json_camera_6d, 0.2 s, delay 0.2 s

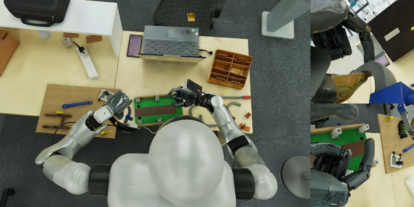R 75 -13 1160, -87 48 -9, -47 -77 42, 30, tips 27 108 126, 18 144 135, 2 107 74, -19 110 78, -39 109 74. L -139 7 1207, -2 -5 100, -61 79 2, 13, tips 56 -117 111, 55 -137 127, 28 -105 67, 7 -114 72, -12 -119 68. Camera 1323, 0 -33 -94
{"right": {"position": [0.075, -0.013, 1.160], "rotation": [-0.134, -0.414, -0.900, -0.475, -0.771, 0.425], "gripper": 0.030, "thumb": [0.027, 0.108, 0.126], "index": [0.018, 0.144, 0.135], "middle": [0.002, 0.107, 0.074], "ring": [-0.019, 0.110, 0.078], "little": [-0.039, 0.109, 0.074]}, "left": {"position": [-0.139, 0.007, 1.207], "rotation": [0.791, 0.609, 0.047, -0.611, 0.792, 0.021], "gripper": 0.013, "thumb": [0.056, -0.117, 0.111], "index": [0.055, -0.137, 0.127], "middle": [0.028, -0.105, 0.067], "ring": [0.007, -0.114, 0.072], "little": [-0.012, -0.119, 0.068]}}

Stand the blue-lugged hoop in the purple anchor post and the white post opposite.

{"right": {"position": [0.069, -0.016, 1.146], "rotation": [0.039, -0.449, -0.893, -0.424, -0.816, 0.392], "gripper": 0.027, "thumb": [0.027, 0.108, 0.126], "index": [0.018, 0.144, 0.135], "middle": [0.002, 0.107, 0.074], "ring": [-0.019, 0.110, 0.078], "little": [-0.039, 0.109, 0.074]}, "left": {"position": [-0.038, 0.000, 1.142], "rotation": [0.656, 0.755, -0.009, -0.732, 0.639, 0.234], "gripper": 0.000, "thumb": [0.056, -0.117, 0.111], "index": [0.055, -0.137, 0.127], "middle": [0.028, -0.105, 0.067], "ring": [0.007, -0.114, 0.072], "little": [-0.012, -0.119, 0.068]}}
